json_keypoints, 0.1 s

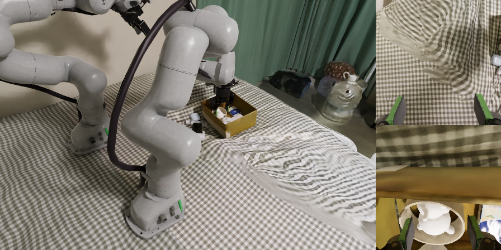R 554 -40 45, 0 -1 -100, 97 -25 0, 71. L 355 310 414, 51 1 -86, -4 -100 -4, 87. Camera -293 -703 808, 53 58 -63, 74 -68 -1
{"right": {"points": [554.1, -39.8, 165.1, 510.0, -29.2, 45.1, 598.0, -51.7, 45.1]}, "left": {"points": [294.2, 308.2, 517.2, 353.1, 256.4, 411.8, 357.2, 363.5, 416.0]}}

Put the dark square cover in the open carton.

{"right": {"points": [541.4, -39.3, 224.1, 498.5, -26.8, 103.7, 586.2, -51.8, 104.4]}}
